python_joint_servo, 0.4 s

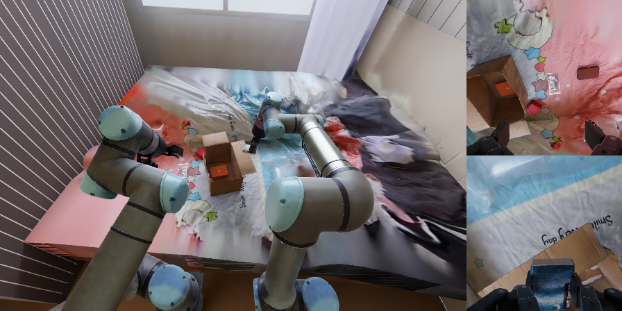R joints 93 -71 84 -105 -80 -70, 620 -23 255, 3 19 -98, -96 27 2, 42. L joints 73 -127 112 -103 -81 -14, 370 313 449, 49 3 -87, -2 100 2, 87. Camera -87 53 987, 66 2 -75, 7 -100 3
right.servo_j([1.628, -1.241, 1.458, -1.837, -1.388, -1.227])
right.gripper.move(0.042)
left.servo_j([1.280, -2.220, 1.958, -1.805, -1.416, -0.251])
left.gripper.move(0.087)

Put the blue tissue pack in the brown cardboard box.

right.servo_j([1.799, -1.196, 1.248, -1.632, -1.513, -1.261])
right.gripper.move(0.002)
